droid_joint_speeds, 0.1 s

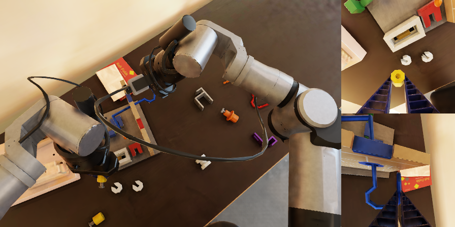R joints 88 -166 -119 -71 -100 68 -154, 551 -77 118, 27 50 -82, 91 14 39, 7. L joints 55 166 78 -89 128 87 62, 339 122 109, -16 6 -99, -46 -89 2, 24. Camera 191 -20 810, 32 -14 -94, -39 -92 0

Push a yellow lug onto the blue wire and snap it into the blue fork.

[0.00, 0.00, 0.00, 0.00, 0.00, 0.00, 0.00, 1.00, 0.44, 0.17, 0.37, 0.49, 0.06, -0.42, -0.77, 1.00]
